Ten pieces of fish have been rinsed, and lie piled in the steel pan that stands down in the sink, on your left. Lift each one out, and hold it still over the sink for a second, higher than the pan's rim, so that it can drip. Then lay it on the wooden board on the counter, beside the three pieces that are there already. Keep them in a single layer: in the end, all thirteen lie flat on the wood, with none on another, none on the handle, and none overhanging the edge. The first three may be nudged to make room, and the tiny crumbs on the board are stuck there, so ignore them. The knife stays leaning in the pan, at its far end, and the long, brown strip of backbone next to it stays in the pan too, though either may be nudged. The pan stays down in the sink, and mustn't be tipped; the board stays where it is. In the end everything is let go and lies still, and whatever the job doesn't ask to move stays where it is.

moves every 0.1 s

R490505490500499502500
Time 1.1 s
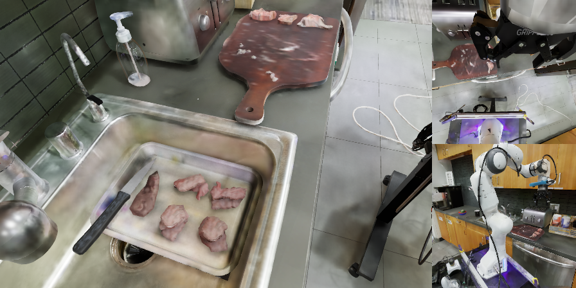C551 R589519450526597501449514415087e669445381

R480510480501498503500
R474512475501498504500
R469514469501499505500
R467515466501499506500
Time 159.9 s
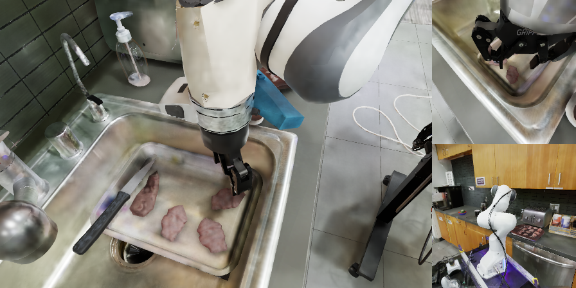C551 R499615321501600499541499409075e591492372

R498504498
hold
hold
R500498501
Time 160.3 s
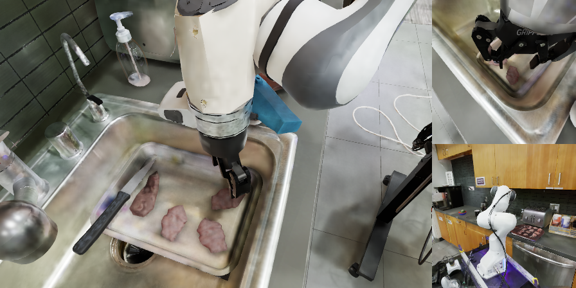C551 R499616321500600500542500409075e590493371

R501498500
R502499500
R503499500
R503499500
R503499500
R503499500
R503499500
R503514500
R504529500
R503531500
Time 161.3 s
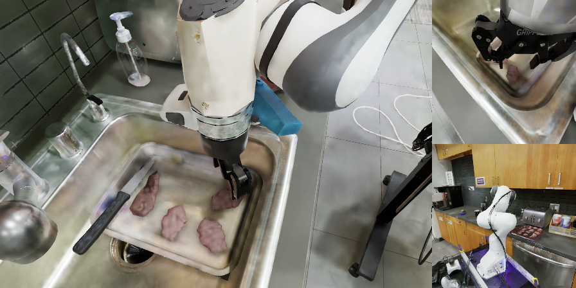C551 R499618321501600499542499409075e590494371

R501540500
R499545500
R497542499
R495539499
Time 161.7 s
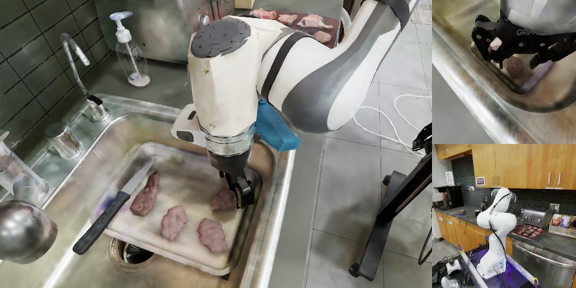C551 R502630321502600498541497409075e587500371

R492529498
R491521498
R491512498
R491507498502499502500
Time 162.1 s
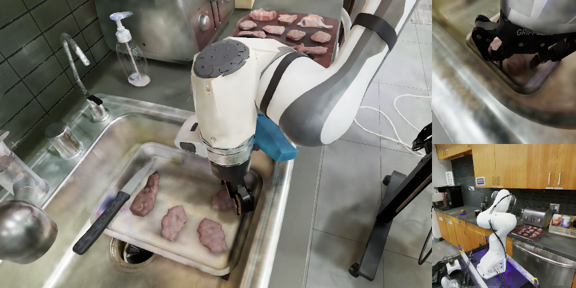C551 R501636321502600497540497409075e586504370

R492504499502499502500
R492503499502499502500
R493504500503499501500
R494504500503499501500
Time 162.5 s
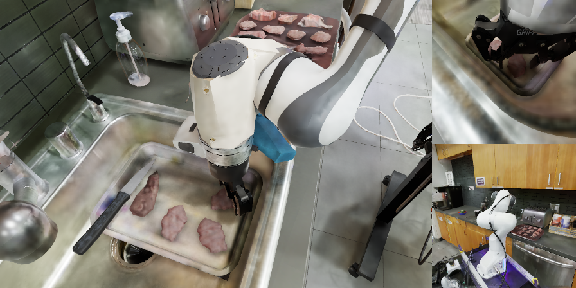C551 R500636321502600497541497409075e586505370

R495504500502499501460
R497503500502499500460
R499502501502500500460
R500500502501500500460
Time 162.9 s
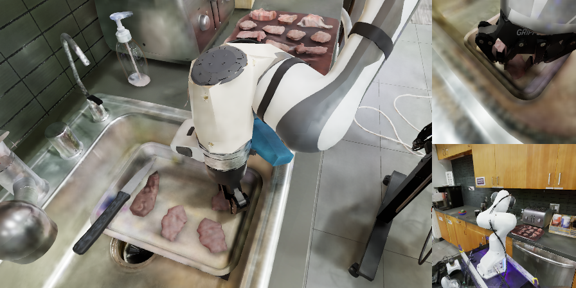C551 R499636321500600499542499409051e586506369

R502500501501501499460
R503501501500501499460
R503501501500501499460
R503501501500501499460
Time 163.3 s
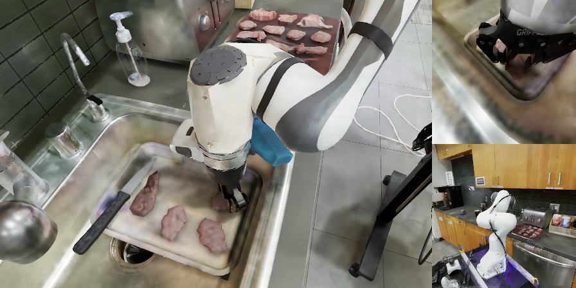C551 R499636321500600499542499409048e586506369

R503501501
R503501501
R503501501
R503501501
R502488501
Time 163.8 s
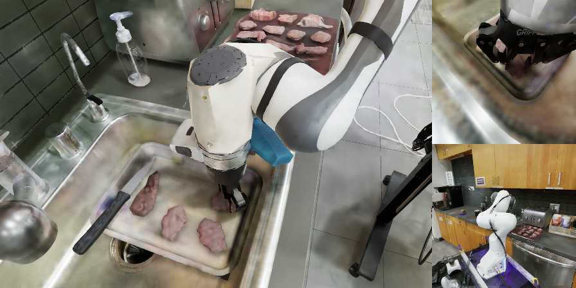C551 R499636321501600499542499409048e586506369

R502475501
R500453502500504500490
R497432503499507500490
R491417509499512501490
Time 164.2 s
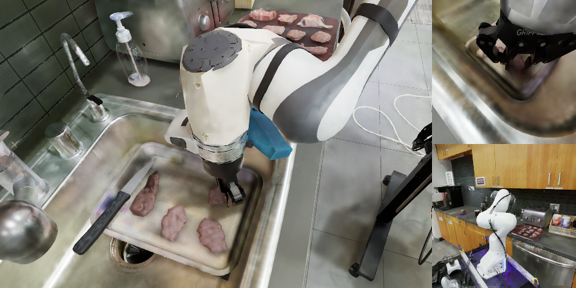C551 R497628322501600501538501407048e587502369

R489411516498516500490
R486414523498519500490
R483420528497519500490
R482430527497518500490
